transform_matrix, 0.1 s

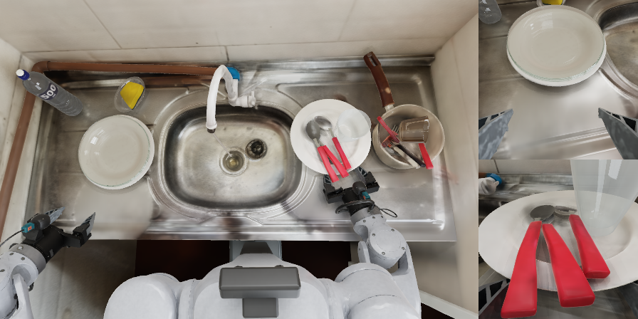R 294 -246 28, 87 20 -46, 22 -97 0, 80. L 172 456 137, 61 -11 -79, -19 -98 0, 83. Camera 150 7 880, 21 4 -98, -1 -100 -5
right matrix: 0.445 0.222 0.867 0.294 0.103 -0.975 0.197 -0.246 0.890 0.002 -0.457 0.028; gripper: 0.080
left matrix: 0.773 -0.185 0.607 0.172 -0.147 -0.983 -0.112 0.456 0.617 -0.003 -0.787 0.137; gripper: 0.083

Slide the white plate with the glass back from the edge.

right matrix: 0.448 0.222 0.866 0.295 0.105 -0.975 0.195 -0.246 0.888 0.003 -0.460 0.027; gripper: 0.079
left matrix: 0.773 -0.185 0.607 0.173 -0.147 -0.983 -0.112 0.456 0.617 -0.003 -0.787 0.137
